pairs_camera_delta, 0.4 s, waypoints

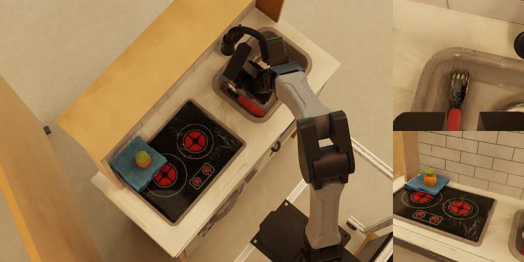R 144 -94 1524, -47 3 88, 45 -85 27, 5. Camera 1481, 0 -29 -96

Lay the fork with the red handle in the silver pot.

position x=-5 y=+8 z=+10 rotation rx=-4.3 ry=-2.4 rz=+6.5 grip=+27
